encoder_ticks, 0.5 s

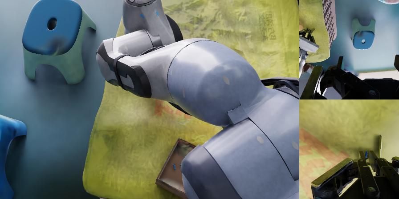R joints 43 43 -13 -93 11 135 71, 583 54 13, -1 0 -100, 71 70 -1, 14. L joints 4 -63 7 -158 2 125 8, 349 361 394, 48 -1 -88, 1 100 -1, 88. Camera 70 3 950, 43 3 -90, 7 -100 0
2533,2540,1902,985,2178,3585,2852,14,2093,1335,2130,249,2067,3466,2142,88

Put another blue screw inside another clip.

2534,2466,1902,950,2154,3553,2736,30,2093,1335,2130,249,2067,3466,2142,88
